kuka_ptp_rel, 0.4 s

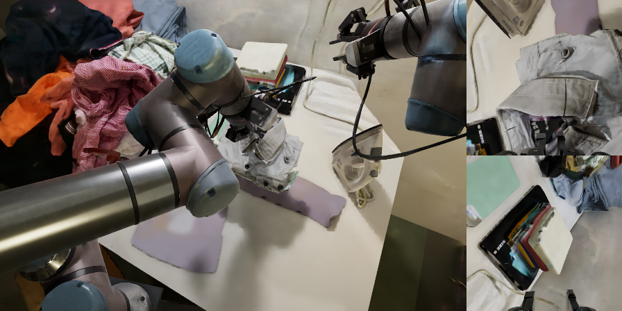R joints 89 -85 108 -157 -62 65, 637 -102 340, 62 44 -65, 53 38 76, 32. L joints 42 -95 117 -133 -84 -107, 464 73 237, 32 -18 -93, -81 46 -37, 13. Camera 71 1 764, 49 18 -85, 19 -98 -9

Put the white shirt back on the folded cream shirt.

R: GRIP(32.3)
L: PTP_REL {A1 8.13, A2 11.20, A3 -16.07, A4 4.56, A5 -1.66, A6 4.38}
L: GRIP(0.4)
